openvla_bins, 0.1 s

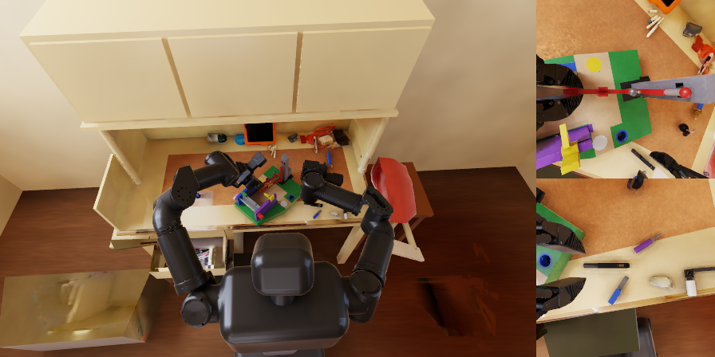R 190 89 1355, 0 55 83, -16 82 -55, 35. L -36 32 1353, 41 24 88, 58 68 -46, 7. Camera 1249, -1 -55 -83

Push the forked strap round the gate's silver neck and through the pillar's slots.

129 135 137 126 127 128 96 128 128 128 128 128 128 0
